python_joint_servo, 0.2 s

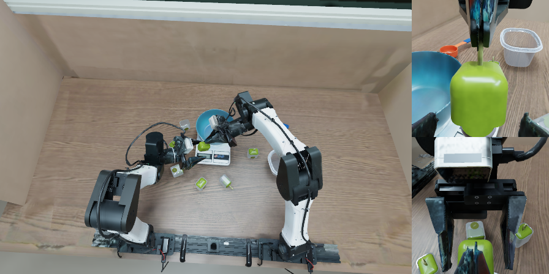R joints 23 122 103 -67 -67 -85, 336 46 209, -32 86 -40, 94 35 -2, 3. L joints -4 96 32 37 63 24, 328 74 145, 33 -92 -21, -94 -34 1, 61. Camera -18 32 928, 46 3 -89, 5 -100 0
right.servo_j([0.397, 2.126, 1.800, -1.173, -1.162, -1.482])
right.gripper.move(0.003)
left.servo_j([-0.075, 1.674, 0.550, 0.640, 1.098, 0.415])
left.gripper.move(0.061)

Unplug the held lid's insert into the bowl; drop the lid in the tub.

right.gripper.move(0.000)
left.servo_j([-0.076, 1.674, 0.550, 0.640, 1.099, 0.415])
left.gripper.move(0.017)
